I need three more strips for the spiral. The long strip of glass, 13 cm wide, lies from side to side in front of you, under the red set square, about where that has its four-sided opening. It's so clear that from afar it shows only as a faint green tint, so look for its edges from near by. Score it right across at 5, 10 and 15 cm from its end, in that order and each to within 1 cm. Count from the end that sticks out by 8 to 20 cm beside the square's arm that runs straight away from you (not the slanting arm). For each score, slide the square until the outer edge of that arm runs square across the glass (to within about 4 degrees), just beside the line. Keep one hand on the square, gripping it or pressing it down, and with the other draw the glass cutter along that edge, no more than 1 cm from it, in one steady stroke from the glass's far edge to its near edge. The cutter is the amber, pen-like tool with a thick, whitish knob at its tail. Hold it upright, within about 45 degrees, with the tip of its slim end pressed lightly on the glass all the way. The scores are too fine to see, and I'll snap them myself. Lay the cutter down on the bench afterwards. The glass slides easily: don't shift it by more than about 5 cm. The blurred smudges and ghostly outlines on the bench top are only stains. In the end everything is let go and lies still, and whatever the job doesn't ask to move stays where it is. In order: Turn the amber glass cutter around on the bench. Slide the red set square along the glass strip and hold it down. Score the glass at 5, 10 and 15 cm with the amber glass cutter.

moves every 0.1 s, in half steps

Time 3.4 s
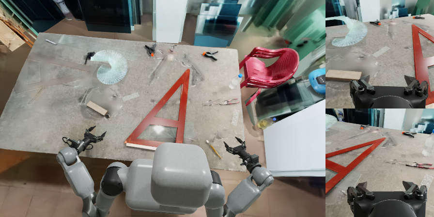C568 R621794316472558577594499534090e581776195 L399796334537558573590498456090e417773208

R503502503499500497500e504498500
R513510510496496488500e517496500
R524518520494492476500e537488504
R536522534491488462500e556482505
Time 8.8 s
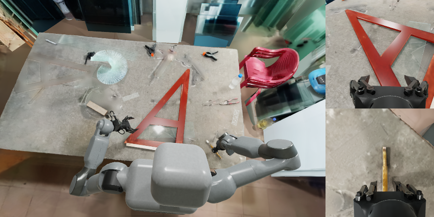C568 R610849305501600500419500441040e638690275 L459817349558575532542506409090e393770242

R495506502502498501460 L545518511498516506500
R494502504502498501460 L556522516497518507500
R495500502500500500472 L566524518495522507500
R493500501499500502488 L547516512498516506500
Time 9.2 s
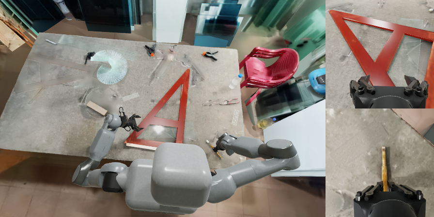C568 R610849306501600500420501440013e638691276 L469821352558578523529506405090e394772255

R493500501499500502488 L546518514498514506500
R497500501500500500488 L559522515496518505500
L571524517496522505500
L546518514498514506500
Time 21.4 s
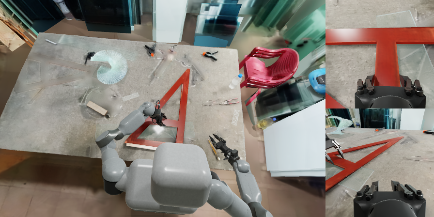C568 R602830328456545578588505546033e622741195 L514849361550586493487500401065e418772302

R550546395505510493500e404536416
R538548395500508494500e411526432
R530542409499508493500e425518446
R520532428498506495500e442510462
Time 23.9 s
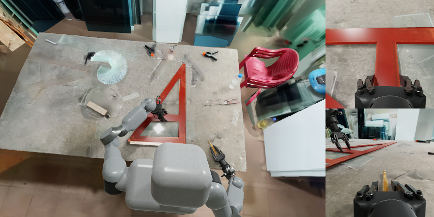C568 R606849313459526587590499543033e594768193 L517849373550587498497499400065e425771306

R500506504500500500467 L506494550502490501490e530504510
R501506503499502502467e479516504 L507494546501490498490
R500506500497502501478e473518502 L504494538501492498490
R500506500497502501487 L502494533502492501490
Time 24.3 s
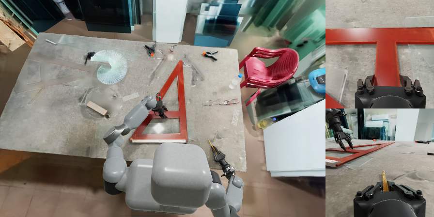C568 R606849314459525588591499542014e592770193 L518849379550587500502499400065e430771308

R500506500497500501487 L502494522
R499506497500500500487 L500496515
R499494497e482508497 L500498511
R499482497e478504491 L500500511
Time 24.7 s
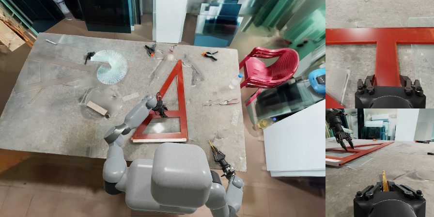C568 R606849313459526588591499542014e591770193 L518849380550587501503499400065e430771309

R500468500 L500500511
R499462502 L499502508
R499466502 L499502508
R499472502 L499502508
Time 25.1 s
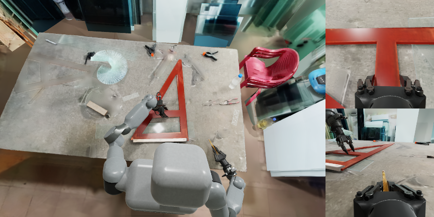C568 R606843313459526587591500542014e589768190 L518849381550586501504499400065e431771309

R501476503 L497502507
R501480503e483504495 L497502507
R501482503e482506497 L497502507
R500482504 L498502506
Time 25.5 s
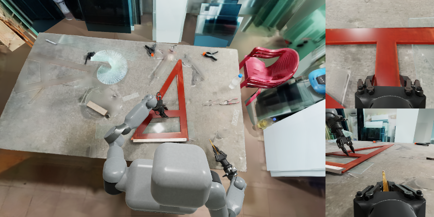C568 R606841313459526588591500542014e588768189 L518849381550586501504499400065e431771309

R500482504 L498504506
R499484502 L498504506
R499486502 L496504505
R501490503 L496504505
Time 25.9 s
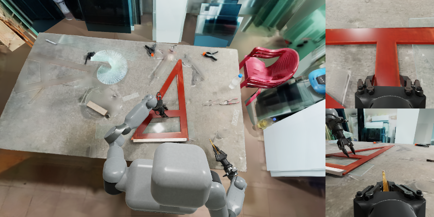C568 R606839313459526587590500543014e587767188 L518849381550586502504500400065e431771309

R501494503 L496502505
R501494503 L497502503
R501494503 L497504503
R501496503 L497504503
L497502503
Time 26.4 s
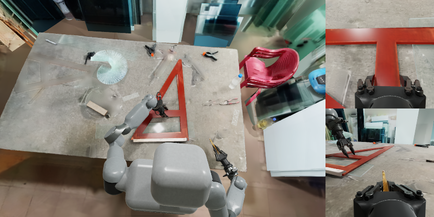C568 R606838313459526588591499542014e588767188 L519849381550586502504500400065e431771309

L497502503
L497504503
L497504503
L497502503
L497502503
L497504503
L497504503
R504500500498500499490e507496499 L497502503
R516504498497496492490e520490499 L497502503
R532508496491492484490e539480500 L497504503
R551510497489490474490e559468502 L497504503
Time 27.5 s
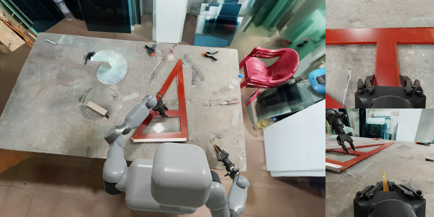C568 R610839313459532585589494545014e592765189 L519849381550586502504500400065e431771309

R567508499487486467490e578454505 L497502503
R577504503486482460490e592444513 L497502503
R585502508486478454490e603432522 L497504503
R588494518486472449490e611420534 L497504503
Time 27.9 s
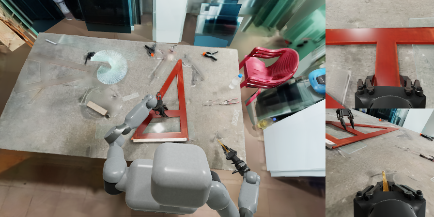C568 R626840315462551577579474556014e609754192 L519849381550586502504500400065e431771309

R590486529485466445490e616410549 L497502503
R585474547489462442490e614402565 L497502503
R572464563493456441490e610394581 L497504503
R551460578495450442490e601390598 L497504503
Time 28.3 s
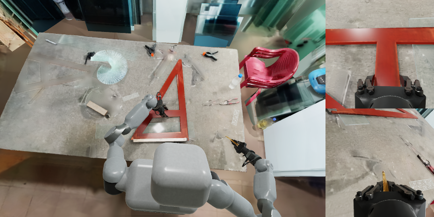C568 R643835325469570565546452574014e630736205 L519849381550586502504500400065e431771309

R530458592497446443490e590390615 L497502503
R499458605500440446490e575392631 L497502503
R466464611502436451490e559398644 L497504503
R434472611503432456490e542404654 L497504503
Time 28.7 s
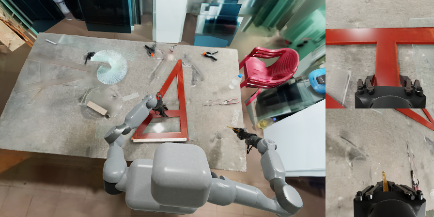C568 R643827346473579555494442581014e643716230 L519849381550586502504500400065e431771309

R402482605503428460490e522414662 L497502503
R372492595504426467490e503426665 L497502503
R349504577503428475490e487440663 L497504503
R338516556501428481490e473452659 L497504503
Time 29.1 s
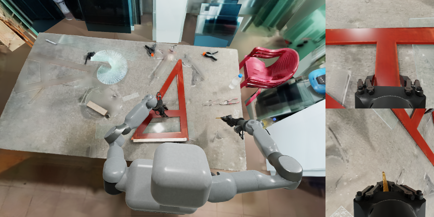C568 R619824365466583544445444562014e644703260 L519849381550586502504500400065e431771309

R331526534499430487490e460464650 L497502503
R335532514497436490490e451476638 L497502503
R346532499497442492490e447484621 L497504503
R356534483495448496490e447490606 L497504503
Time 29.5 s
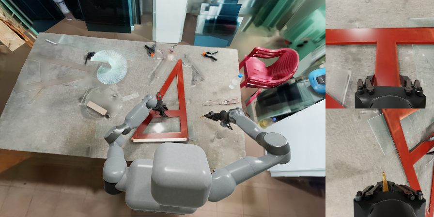C568 R588829369456585528421449533013e636698284 L519849381550586502504500400065e431771309

R375532474494454498490e450496588 L497502503
R400528471496462499490e455500568 L497502503
R426522475496474500490e465502549 L497504503
R456516480496484500490e479502530 L497504503
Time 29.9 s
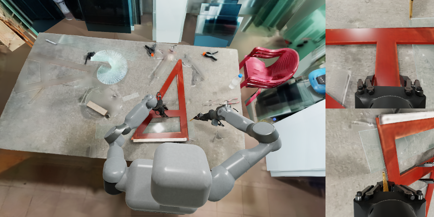C568 R570833364451586515415449515013e628697296 L519849381550586502504500400065e431771309

R483510489498494499490e490502513 L497502503
R497504497 L497502503
R500504496 L497504503
L497504503
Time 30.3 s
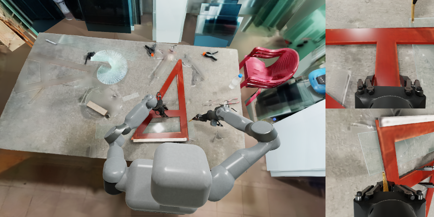C568 R568834363451586514415449514013e627697298 L519849381550586502504500400065e431771309

L497502503
L497502503
L497504503
L497504503
L497502503
L497502503
L497504503
L497504503
L497502503
L497502503
R500506496 L497504503
R497512490 L497504503
R497512490 L497502503
R494512493 L497502503
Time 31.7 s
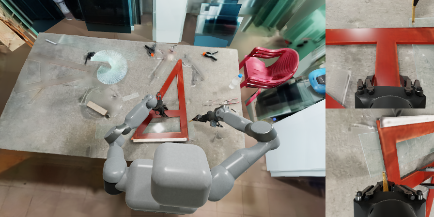C568 R568835363451586514415450514013e627698298 L519849381550586502504500400065e431771309

R493512497e487498516 L497504503
R493510501e484496519 L497504503
R497506501 L497502503
R499504504 L497502503
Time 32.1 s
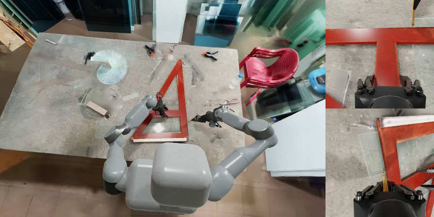C568 R567837363451586514415450514013e625698301 L519849381550586502504500400065e431771309

R500508500 L497504503
R499510497 L497504503
R500508496 L497502503
R499508493 L497502503
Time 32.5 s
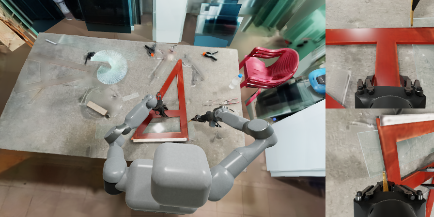C568 R567837363451586515415449514013e625698301 L519849381550586502504500400065e431771309

R499508493e493498508 L497504503
R500508494e493498508 L497504503
R502506490 L497502503
R502506490 L497502503
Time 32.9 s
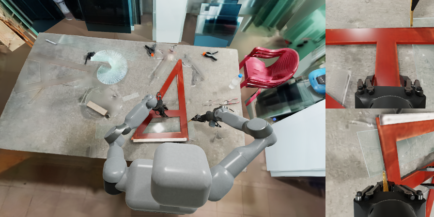C568 R567838364451586515415449514013e624698302 L519849381550586502504500400065e431771309

R500506489 L497502503
R502506490 L497502503
R502506490 L497502503
R502506490 L497502503
R502506490 L497502503
R502506490 L497502503
R502506490 L497502503
R502506490 L497502503
R502504490 L497502503
R503502488 L497502503
R502504479 L497502503
R503504471 L497502503
R504504463 L497502503
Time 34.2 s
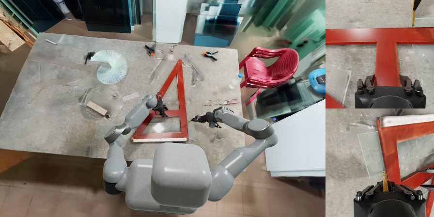C568 R567837362451586515415449514013e625697301 L519849381550586502504500400065e431771309

R504504458 L497502503
R504504458 L497502503
R504504458e507490488 L497502503
R504504458e507492488 L497502503
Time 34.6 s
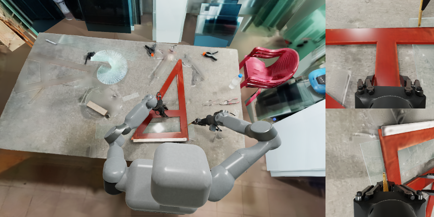C568 R567837356451586515415449514013e627696298 L519849381550586502504500400065e431771309

R504504458 L497502503
R503504460 L497502503
R503504460 L497502503
R504504458 L497502503
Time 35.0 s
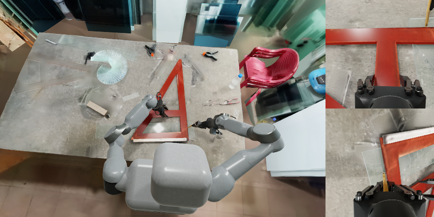C568 R567837350451586515415449514013e629695295 L519849381550586502504500400065e431771309

R504504458 L497502503
R504504458 L497502503
R504504458 L497502503
R504504458 L497502503
